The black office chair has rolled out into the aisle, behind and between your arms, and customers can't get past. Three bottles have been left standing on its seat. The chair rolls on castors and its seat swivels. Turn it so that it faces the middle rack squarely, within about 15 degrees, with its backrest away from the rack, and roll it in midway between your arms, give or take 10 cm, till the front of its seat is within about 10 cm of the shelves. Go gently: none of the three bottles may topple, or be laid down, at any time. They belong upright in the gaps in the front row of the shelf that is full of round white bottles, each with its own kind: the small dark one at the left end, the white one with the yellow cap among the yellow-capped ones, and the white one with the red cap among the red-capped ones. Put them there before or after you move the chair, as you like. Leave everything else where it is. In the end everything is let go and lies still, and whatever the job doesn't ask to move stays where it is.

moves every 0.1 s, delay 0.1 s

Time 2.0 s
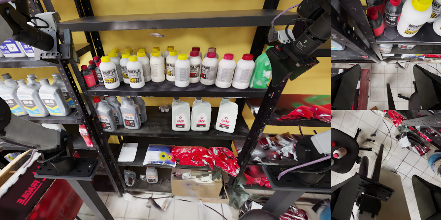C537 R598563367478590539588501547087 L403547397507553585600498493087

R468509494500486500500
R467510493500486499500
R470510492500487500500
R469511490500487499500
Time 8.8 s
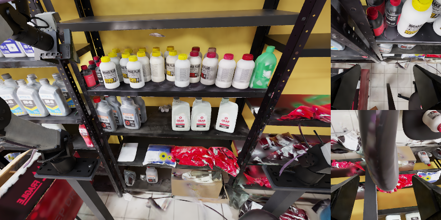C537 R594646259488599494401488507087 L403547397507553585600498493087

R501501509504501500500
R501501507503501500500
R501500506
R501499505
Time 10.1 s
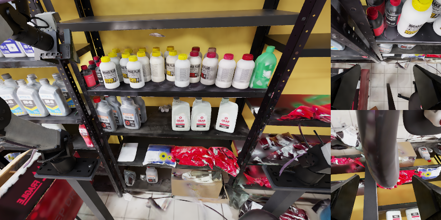C537 R594647262488599498401488508087 L403547397507553585600498493087

R507530488
R501530483496500501500
R495526475491501501500
R493526474491501502500
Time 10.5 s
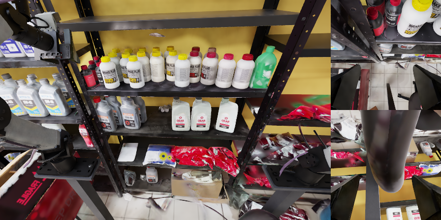C537 R597656266489599506401489506087 L403547397507553585600498493087

R492523474491500502500
R492519474491500501500
R492516474491500501500
R492514476491500501500
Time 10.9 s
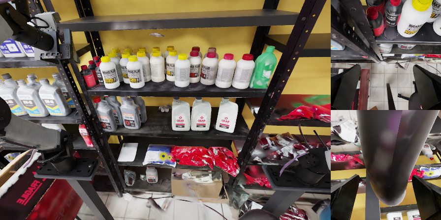C537 R597662265488599505401487506087 L403547397507553585600498493087

R494513477492500500500
R495512478492500500500
R496512478492500499500
R497513478492499499500
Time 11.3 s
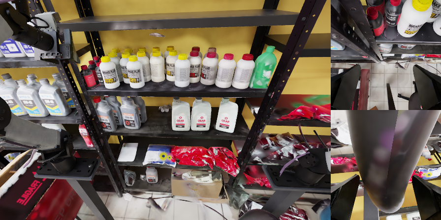C537 R595665264485599504401485506087 L403547397507553585600498493087

R498512479493500498500
R499510479493500497500
R500507479493500497500
R501506480492500497500
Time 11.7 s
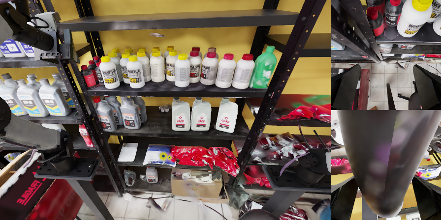C537 R594666264484599504401484506087 L403547397507553585600498493087

R501506480492499497500
R501506480493499497500
R501505482493499496500
R502503484494499497500
R503501487495499497500
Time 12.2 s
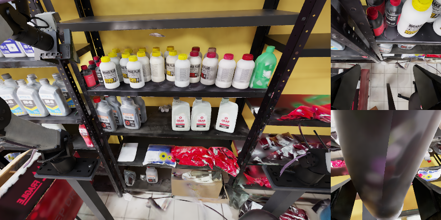C537 R594667262485599501401485507087 L403547397507553585600498493087

R503501491497499498500
R502500494
R502500495
R502500497
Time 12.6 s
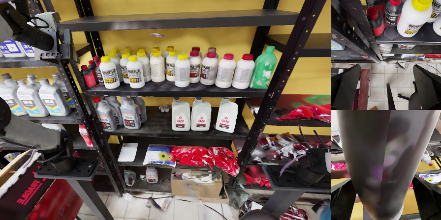C537 R594668260486599499401487507087 L403547397507553585600498493087

R502500499
hold
hold
hold
R501500500500500500460
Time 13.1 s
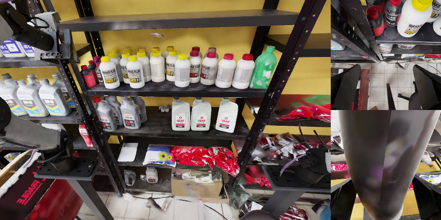C537 R594668260487599499401487507087 L403547397507553585600498493087

R501500500500500500460
R505500501500501498460
R504500502500501498460
R504500502500501498460
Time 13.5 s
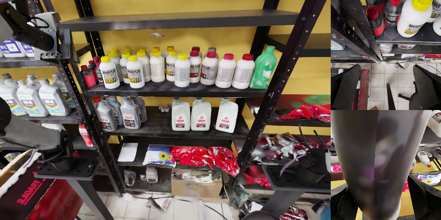C537 R593668259485599498401485507073 L403547397507553585600498493087

R501501502500505498490
R499501501500510498490
R496502500500517498490
R494502499500523498490
R491502496500530498490
R489502497501536498490
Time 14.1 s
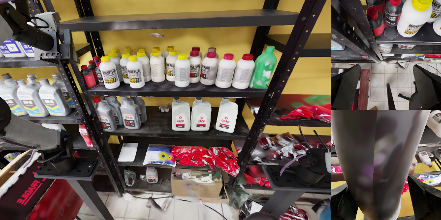C537 R592668256485599497402486512073 L403547397507553585600498493087

R486502499502539498490
R485502506504540498490
R482503513506541497490
R481504518508541497490
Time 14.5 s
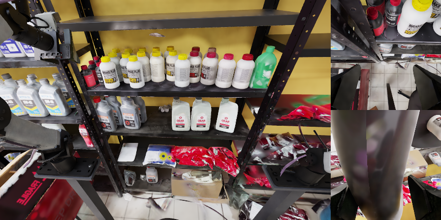C537 R586667247485599493406487531074 L403547397507553585600498493087

R478504520509543496490
R476504522509544495490
R474504523509545495490
R474504525510545494490
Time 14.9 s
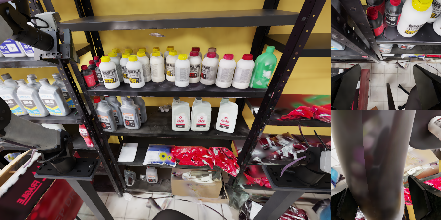C537 R575667243483598495415488551074 L403547397507553585600498493087

R473505525510545493490
R472505525509545493490
R471505526509543493490
R471505527509541493490
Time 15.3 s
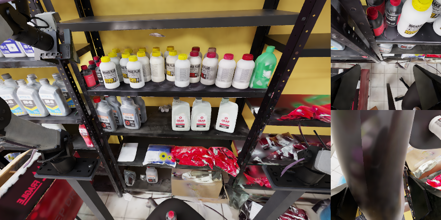C537 R561667241484599499432489572074 L403547397507553585600498493087

R482505526508535493490
R481506526508532493490
R479506526508531493490
R481506523507528493490
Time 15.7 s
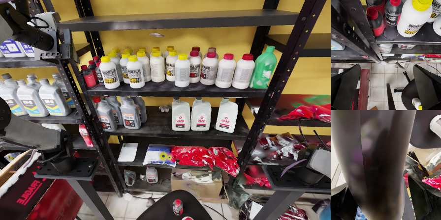C537 R550667242486599503450490586075 L403547397507553585600498493087

R476506524507528494490
R471506527507528495490
R471506526506526495490
R468506529506526496490
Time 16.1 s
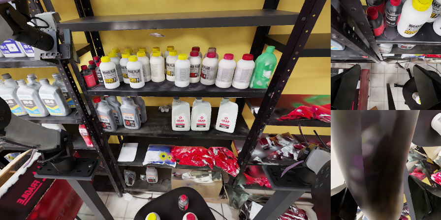C537 R539667243490599505465491593075 L403547397507553585600498493087

R466507531506527496490
R470507530506525496490
R469507532506525497490
R468507534506525497490
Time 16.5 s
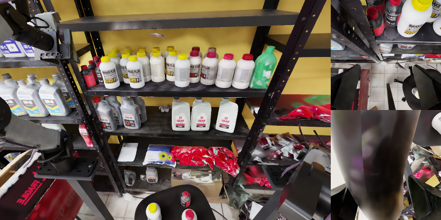C537 R527667246492599507479492597075 L403547397507553585600498493087

R476507530506522497490
R475507531506522497490
R474507532506522496490
R481507528506520496490
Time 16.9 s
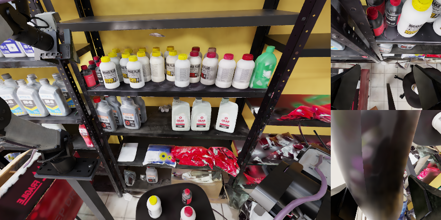C537 R517667249493600507490492599075 L403547397507553585600498493087

R483507530506519497490
R486507531506517497490
R487507529506517497490
R487507529506516497490
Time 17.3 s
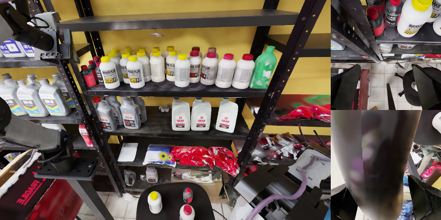C537 R510667251494600508498492600075 L403547397507553585600498493087

R489507529506515497490
R491507528506514497490
R494507527506513497490
R498508525506512497490
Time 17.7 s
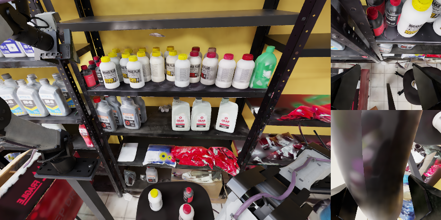C537 R506667253495600508502492600075 L403547397507553585600498493087

R501508524506511497490
R505508522506511497490
R508508520506511497490
R511508519506511497490
R513508518506511497490
R513508519506511497490
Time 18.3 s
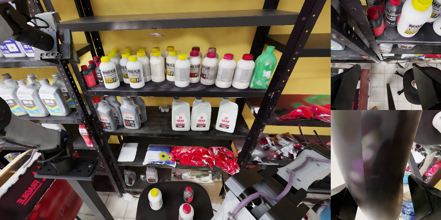C537 R506667254495600508503492600075 L403547397507553585600498493087

R512507518506511497490
R511507518506511497490
R511507518506511497490
R511507518506511497490
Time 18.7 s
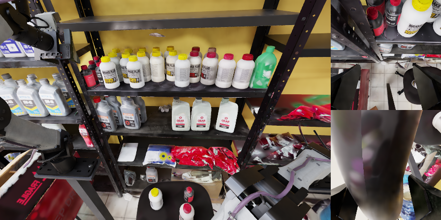C537 R506667254495600508503492600074 L403547397507553585600498493087

R511507517506511497490
R511507517506511497490
R511507517506511497490
R510507517506510497490
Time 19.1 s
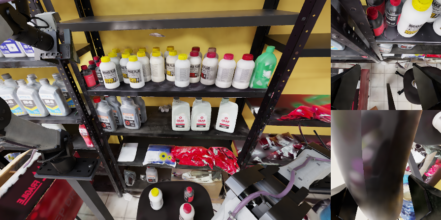C537 R507667254495600508503492600074 L403547397507553585600498493087

R509506516506510497490
R509506516506510497490
R509506516506510497490
R509506516506510497490
R509506516506510497490
R509506516506510497490
R509506516506510497490
R509506516506510497490
R509506516506510497490
R510506517506511497490
R510506519506513497490
R511506523506514497490
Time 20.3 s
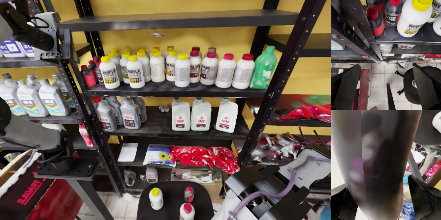C537 R507667254495600508503492600074 L403547397507553585600498493087

R512506526506516497490
R512506528505516497490
R511506529505517497490
R510506528505516496490
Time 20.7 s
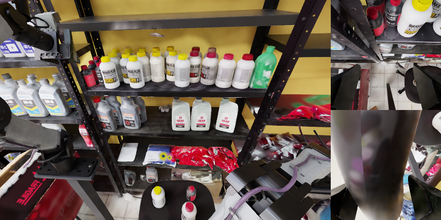C537 R508667257495600508507492599075 L403547397507553585600498493087

R509506525505515496490
R509506521505513496490
R509505514505511497490
R508505509505509497490
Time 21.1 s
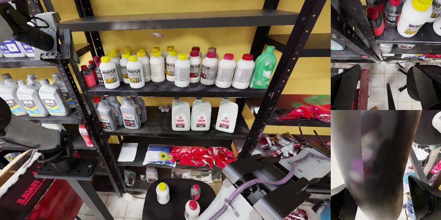C537 R508667260496600509513492599075 L403547397507553585600498493087

R508505504505507497490
R507505504505507497490
R507505505505507497490
R506506507505507497490
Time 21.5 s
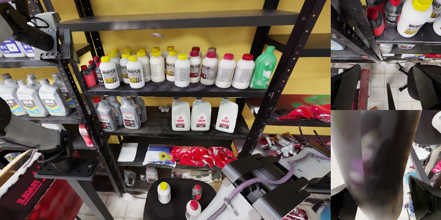C537 R508667260496599509514492599075 L403547397507553585600498493087

R507506507505507497490
R506506507505507497490
R507506507505507497490
R507506507505507497490
R508506508505506497490
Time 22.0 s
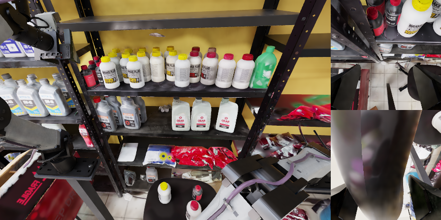C537 R507667259496599509516491598075 L403547397507553585600498493087

R509506508504505497490
R510505508504503497490
R510505508504502496490
R510505507503501496490
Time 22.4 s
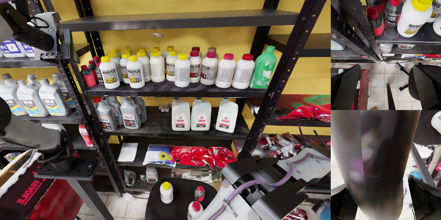C537 R507667259496599510520491597074 L403547397507553585600498493087

R509505507503500496490
R509505507503499497490
R509504506503498497490
R509504506503498497490
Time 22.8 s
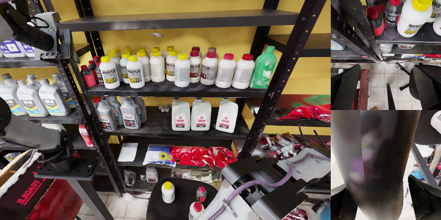C537 R507667259496599511522490597074 L403547397507553585600498493087

R508504506502498497490
R508504507502498497490
R508504507502498497490
R506502504502497497514
R504500502502496497513
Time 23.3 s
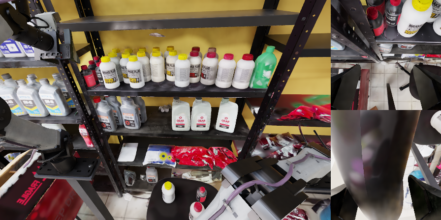C537 R507667260496599511522490597074 L403547397507553585600498493087

R502498501502496497512
R489488496500491501500
R480455492500488504500
R477431489499487505500
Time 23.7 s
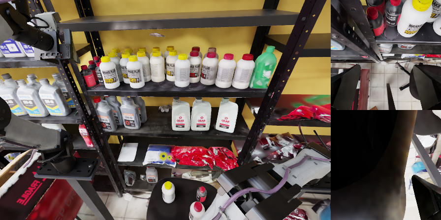C537 R513671260506599514528485595087 L403547397507553585600498493087

R477434489498487506500
R473420495497487509500
R471427496496486510500
R470431496496486511500
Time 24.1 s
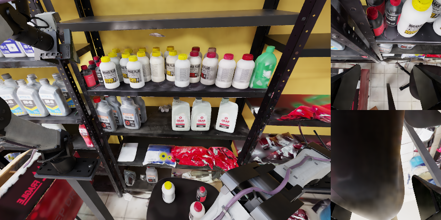C537 R514664259510598515529482594087 L403547397507553585600498493087

R470420500495485512500
R471431500496485512500
R468434515494485514500
R466441529493485515500
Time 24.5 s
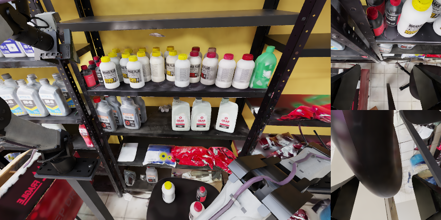C537 R513654260510598514529483594087 L403547397507553585600498493087

R465449533493485515500
R461456538493485518500
R459463537492484521500
R460466527492482522500
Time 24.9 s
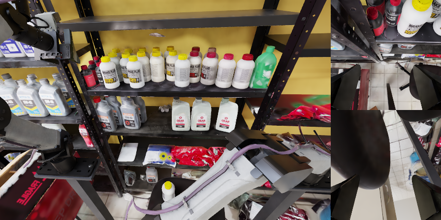C537 R515650274513598512532484593087 L403547397507553585600498493087

R456465525492482525500
R455466527491482527500
R457466524492482526500
R457467527493482527468
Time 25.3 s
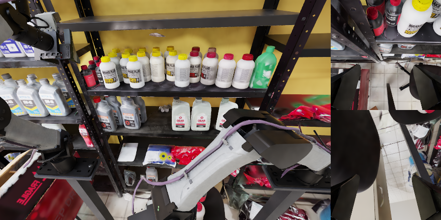C537 R517651285510599509533488594087 L403547397507553585600498493087

R458469530493482528468
R460468524494482526481
R460469528495482527500
R460471530496482529500
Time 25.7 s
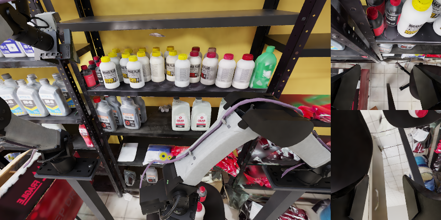C537 R519651295505600506534493594056 L403547397507553585600498493087

R463472528497482528500
R463474531498482529500
R461476533498482530500
R462476533499482530500
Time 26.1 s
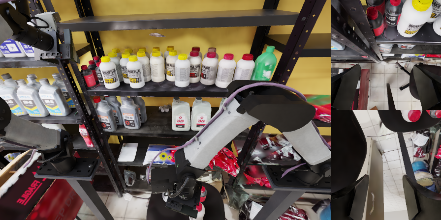C537 R525653305500600503534497594056 L403547397507553585600498493087

R462479536501482530500
R461481537502482532500
R460481534503482531500
R460483537505482531500
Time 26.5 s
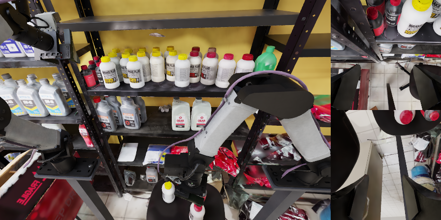C537 R531657315495600500535502594056 L403547397507553585600498493087

R458485540506482532500
R457483537507482531500
R457485540508483531500
R456488542510483532500
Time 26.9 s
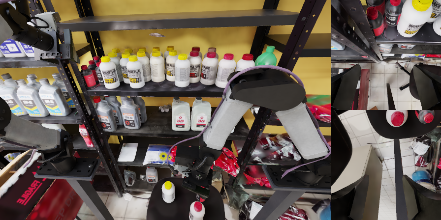C537 R536662323488599499535505593056 L403547397507553585600498493087

R455487538510482530500
R459493541512483528500
R460499542513483528500
R465500538512483525500
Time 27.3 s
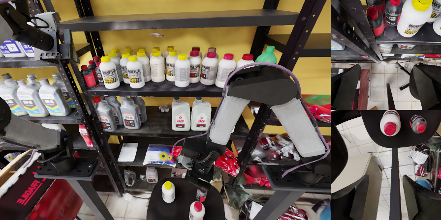C537 R537666330478597500535508593056 L403547397507553585600498493087

R467503541513484524500
R463504544514484525500
R461501542515484525500
R465505542516484524500
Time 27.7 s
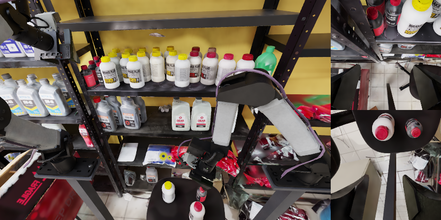C537 R542675336474597501537509592056 L403547397507553585600498493087

R464506544517484524500
R463506544517484523500
R465508545517484523500
R461509546519484523500
